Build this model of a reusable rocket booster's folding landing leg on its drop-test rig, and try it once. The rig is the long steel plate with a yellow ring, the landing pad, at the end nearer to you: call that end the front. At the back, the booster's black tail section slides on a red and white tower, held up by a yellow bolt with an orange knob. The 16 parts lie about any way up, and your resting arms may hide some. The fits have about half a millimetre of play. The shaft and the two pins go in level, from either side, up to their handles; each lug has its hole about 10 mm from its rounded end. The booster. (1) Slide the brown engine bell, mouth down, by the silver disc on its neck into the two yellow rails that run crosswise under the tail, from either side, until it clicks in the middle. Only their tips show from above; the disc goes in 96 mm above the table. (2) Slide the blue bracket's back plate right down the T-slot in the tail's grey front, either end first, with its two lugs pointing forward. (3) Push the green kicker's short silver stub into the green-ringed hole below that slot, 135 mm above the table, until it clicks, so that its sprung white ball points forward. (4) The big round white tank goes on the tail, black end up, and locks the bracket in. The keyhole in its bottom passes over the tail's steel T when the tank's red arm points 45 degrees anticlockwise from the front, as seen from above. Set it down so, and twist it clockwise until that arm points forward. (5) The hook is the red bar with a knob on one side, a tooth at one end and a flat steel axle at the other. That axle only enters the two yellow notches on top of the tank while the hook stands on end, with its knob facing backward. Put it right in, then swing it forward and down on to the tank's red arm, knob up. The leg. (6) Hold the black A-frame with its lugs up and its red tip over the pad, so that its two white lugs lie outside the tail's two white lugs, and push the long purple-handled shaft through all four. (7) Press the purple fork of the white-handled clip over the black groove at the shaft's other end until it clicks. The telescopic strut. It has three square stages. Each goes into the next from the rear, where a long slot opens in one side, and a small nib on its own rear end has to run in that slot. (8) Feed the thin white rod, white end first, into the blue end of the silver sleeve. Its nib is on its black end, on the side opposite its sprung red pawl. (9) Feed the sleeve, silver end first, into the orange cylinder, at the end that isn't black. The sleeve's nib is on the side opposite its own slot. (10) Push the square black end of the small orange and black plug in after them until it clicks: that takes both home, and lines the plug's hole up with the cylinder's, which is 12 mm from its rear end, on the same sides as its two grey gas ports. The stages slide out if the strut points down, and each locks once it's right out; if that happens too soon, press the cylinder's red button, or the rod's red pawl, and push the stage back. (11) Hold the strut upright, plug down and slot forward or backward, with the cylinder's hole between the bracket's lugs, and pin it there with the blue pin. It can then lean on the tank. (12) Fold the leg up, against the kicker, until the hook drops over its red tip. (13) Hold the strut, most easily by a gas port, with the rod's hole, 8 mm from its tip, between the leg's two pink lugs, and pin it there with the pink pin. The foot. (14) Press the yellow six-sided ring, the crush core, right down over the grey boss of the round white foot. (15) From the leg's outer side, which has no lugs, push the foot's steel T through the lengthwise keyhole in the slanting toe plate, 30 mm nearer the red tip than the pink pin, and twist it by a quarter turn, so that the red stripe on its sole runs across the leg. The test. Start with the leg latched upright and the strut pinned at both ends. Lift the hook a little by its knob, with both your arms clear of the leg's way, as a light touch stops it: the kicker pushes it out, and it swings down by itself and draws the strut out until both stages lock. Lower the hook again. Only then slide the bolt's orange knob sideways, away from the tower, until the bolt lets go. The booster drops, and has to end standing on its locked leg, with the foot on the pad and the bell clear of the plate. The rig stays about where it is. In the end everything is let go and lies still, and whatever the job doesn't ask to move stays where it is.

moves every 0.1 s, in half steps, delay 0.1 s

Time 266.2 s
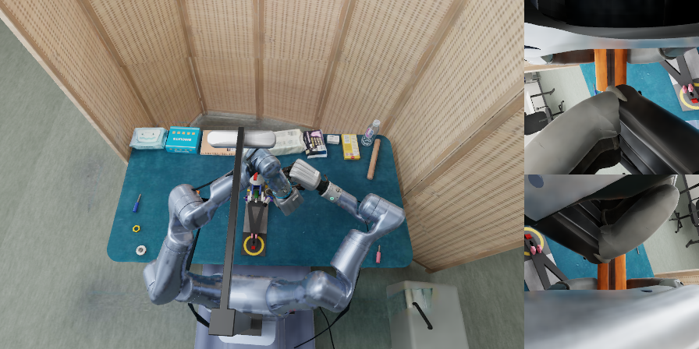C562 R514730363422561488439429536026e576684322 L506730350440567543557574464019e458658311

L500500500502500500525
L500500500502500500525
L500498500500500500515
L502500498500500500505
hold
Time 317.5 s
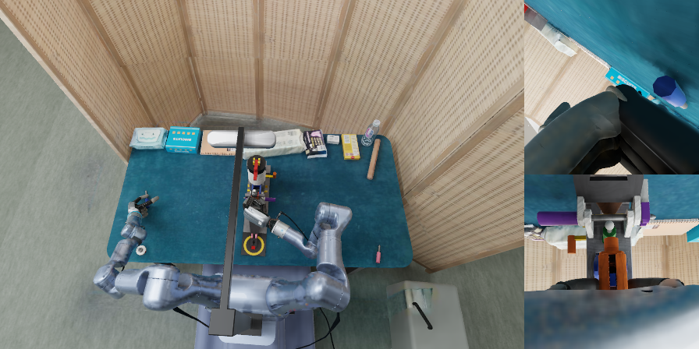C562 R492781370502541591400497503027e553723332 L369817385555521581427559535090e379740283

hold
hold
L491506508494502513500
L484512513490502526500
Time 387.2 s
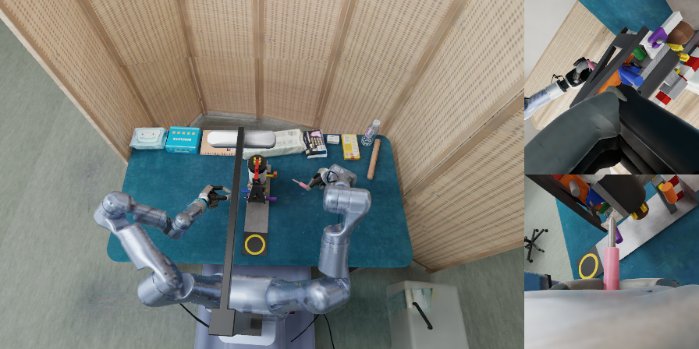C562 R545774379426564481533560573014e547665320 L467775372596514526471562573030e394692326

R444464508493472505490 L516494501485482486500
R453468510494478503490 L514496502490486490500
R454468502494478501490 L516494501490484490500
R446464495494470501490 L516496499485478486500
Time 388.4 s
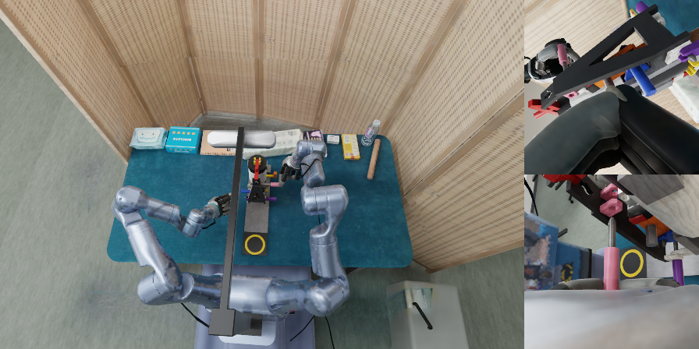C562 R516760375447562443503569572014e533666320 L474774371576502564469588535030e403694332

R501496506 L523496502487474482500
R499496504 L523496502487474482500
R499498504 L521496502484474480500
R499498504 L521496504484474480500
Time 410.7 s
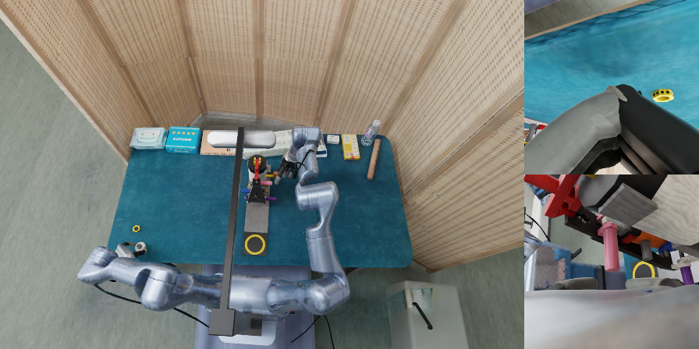C562 R514759376434550444513581557029e533678328 L369814326534575557408513537041e374723296

R508516476487516504500 L553482503488506478490
R506514475485516505505 L550486507488506478490
R505518469479524506505 L561486510481508473490
R507522460475528506505 L569482522480512469490
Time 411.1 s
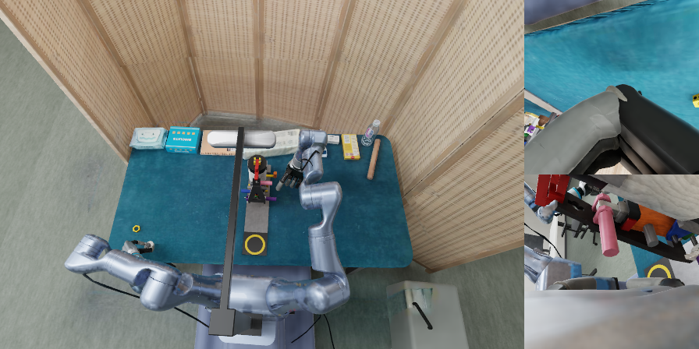C562 R515762371426542448517587546031e535680329 L378811327548574548413531539041e374710301

R503518459475528506505 L571486524480512467490
R502514463477526506506 L569482524480510469490
R498512466477524508506 L573476522483510471490
R498510476483516505505 L555482515488508480490
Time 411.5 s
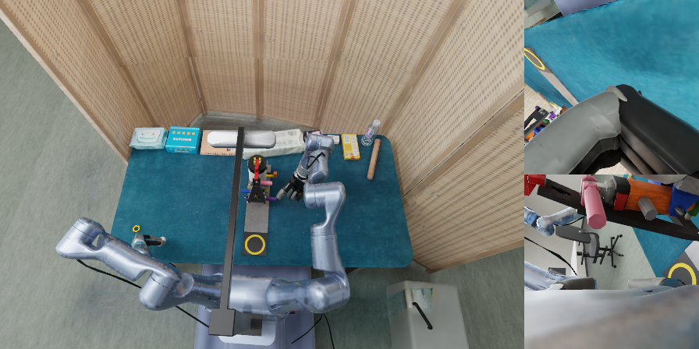C562 R516765363415531458521594527033e538682330 L392807331566567534425554538041e378692307

R496508476485514505505 L552480507489508482490
R492506477485518505505 L560474504486508478490
R494506475483518505500 L560474506486508480490
R494504477483518505505 L562476503486508480490
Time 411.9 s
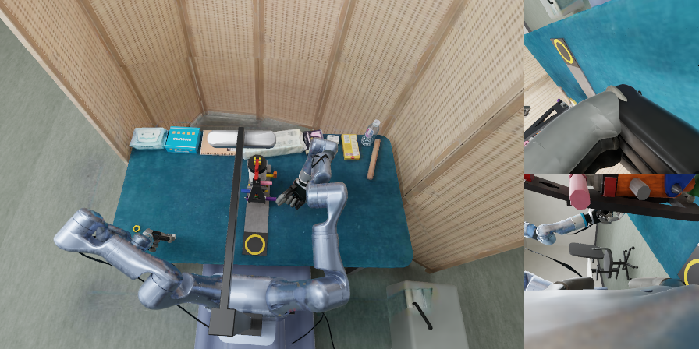C562 R515767358409523466520597513035e540684331 L404802333577559524436568536041e383681309

R492504475481520505505 L563474503486508478490
R492504475483518505505 L558476504486506480490
R488504476483518505506 L556478508486508478490
R486502476479520506505 L559478512484510476490
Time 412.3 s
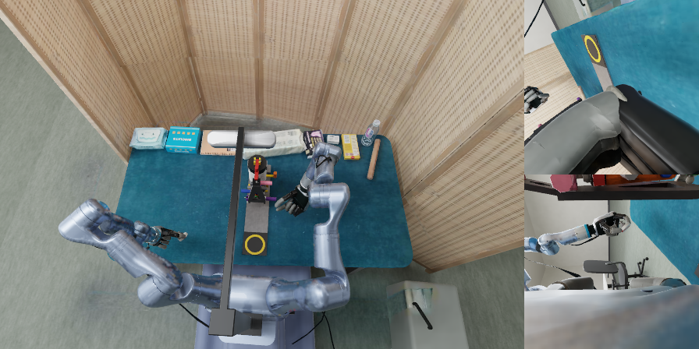C562 R514768354405517476518598498037e542685332 L417797334586549514449580531041e391674313

R488500480483516505500 L545482512487506482490
R486500480483516505505 L543484511487506482490
R482500479481520505505 L551480511484508478490
R486500480483516505505 L545482512487508482490
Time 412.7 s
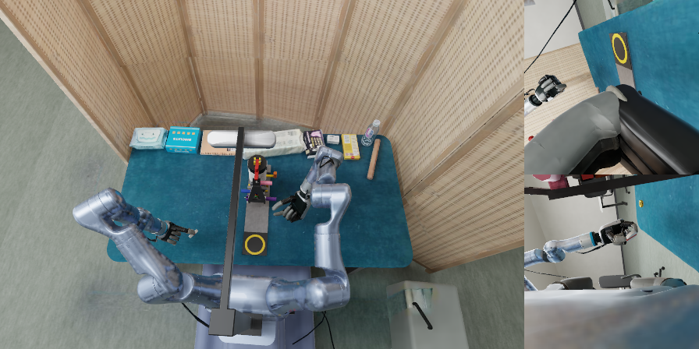C562 R511768349401511488513597481039e543687332 L430792336594533504467591523041e401671321

R485498482483516505506 L543482515487506484490
R480496481479518508505 L553478515484508480490
R480498481483514507500 L547480512489508482490
R481498485483514505506e494510503 L545480514489506482490
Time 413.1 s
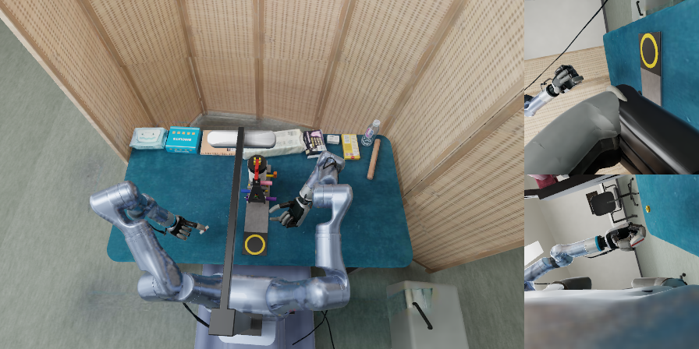C562 R508768346400507497507595469041e544688333 L439789339598522498479596516041e408673326

R477496486481518505506 L556478517484508478490
R481496485481516505500 L554476517486510480490
R481496487483514505505 L552474519489508482490
R480494487481516505505 L558472518489506482490
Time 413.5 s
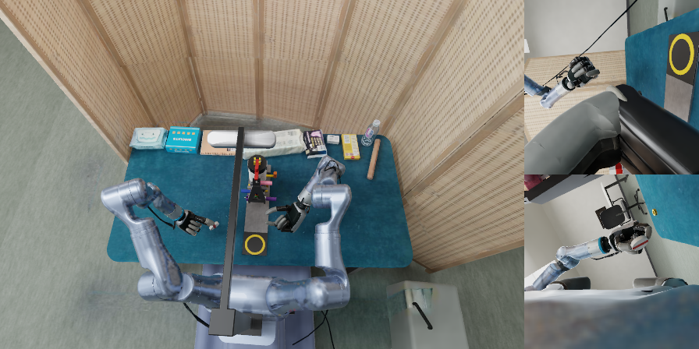C562 R503767343400504509499590455044e544690333 L451783342599506491495600506041e412678330

R477494486481516505500 L562472518488508480490
R475494486479516506505 L560470518489508482490
R474494488477518506505 L560468518489506484490
R478494490481514505505 L549474514492506487490
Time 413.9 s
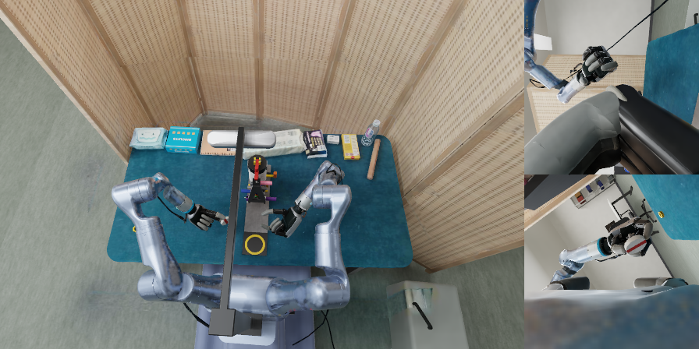C562 R499766341402503519491583444045e545692333 L463778345599493488507600498041e415682333

R476492490479516506506 L523488506497504492490
R470492489473522509505 L505498503
R466492490469522509506
R468492491469522508506
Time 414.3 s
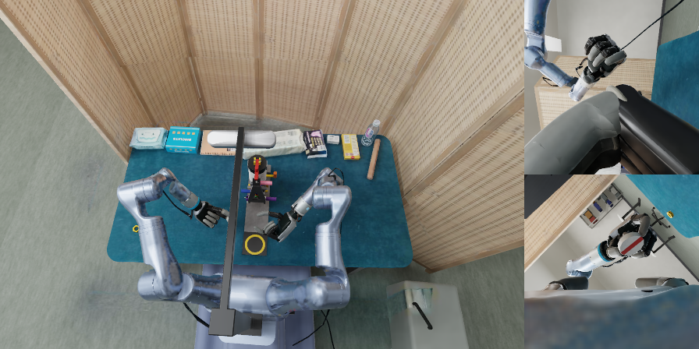C562 R494765339405503532480571433048e545694334 L468775347598488485511599495041e417684335

R468490493471520507505
R470492493469520508500
R473494495469520508500
R475496496469520508500
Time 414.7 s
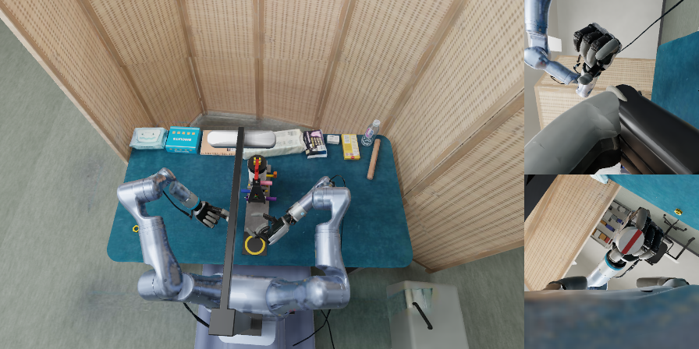C562 R488764337411508545466554423049e546697334 L467776347598488486511599495041e417684335

R477496498469520508500
R477498498467520508500
R479498498467520506500e494522501
R484498499468518506500e494520501
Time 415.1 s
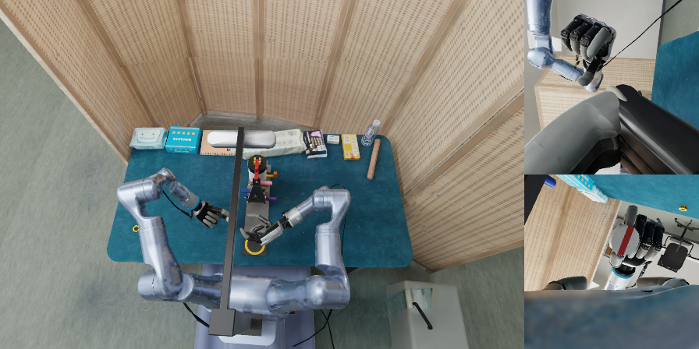C562 R483763337419517556451530419049e547702335 L467776347598488486511599495041e417684335

R486502500468518506500
R488502500467518506500
R490502500465518508500
R490502502467516508500
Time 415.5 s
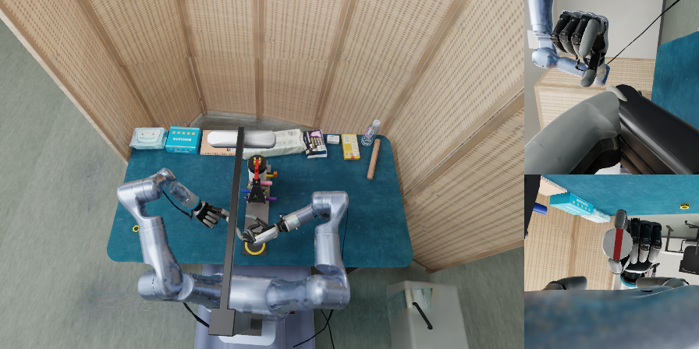C562 R480764337424526560441512420049e547706335 L467776347598488486511599495041e417684335

R492502501467516508500
R494502501467516508500
R496504501465516508500
R498504500465516508500
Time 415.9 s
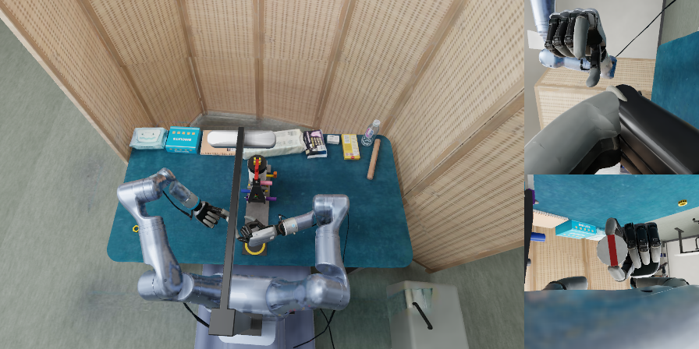C562 R479765337429538560433490427049e549711335 L467776347598488486511599495041e417684335

R500502500467514508500
R500502500467514510500
R500502502465514510500
R502504502465514510500
